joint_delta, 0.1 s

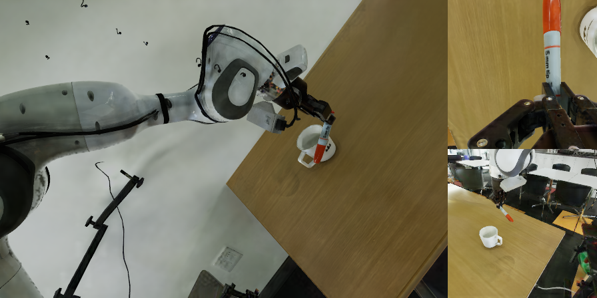R joints -3 33 -5 -102 -2 144 16, 692 -97 181, 14 -7 -99, 38 93 -1, 14. Camera 337 -498 605, 28 85 -44, 45 -52 -73

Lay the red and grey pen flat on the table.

R422571541599521315335486
